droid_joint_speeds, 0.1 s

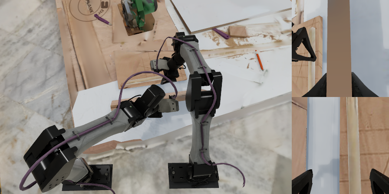R joints 5 137 119 -75 -29 -94, 444 -111 73, -9 48 -87, 99 14 -2, 69. L joints -51 93 59 -11 -4 43, 289 -100 131, 50 -48 -72, -85 -11 -51, 22. Camera 7 -34 829, 40 0 -92, -2 -100 -1

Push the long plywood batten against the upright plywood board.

[0.04, 0.01, -0.20, 0.23, 0.00, 0.04, 0.24, 0.00, 0.01, -0.01, 0.02, 0.00, 0.00, 1.00]
